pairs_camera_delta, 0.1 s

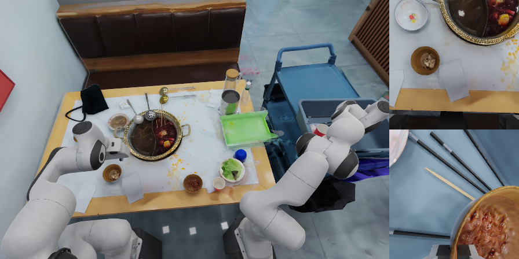R 929 -10 1217, 21 33 92, 61 -78 15, 5. L -393 144 992, 4 54 84, 99 -11 2, 78. Camera 1258, -2 -54 -84

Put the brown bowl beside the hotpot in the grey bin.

R: position x=+5 y=+16 z=+30 rotation rx=+1.1 ry=+0.6 rz=-0.9 grip=-5
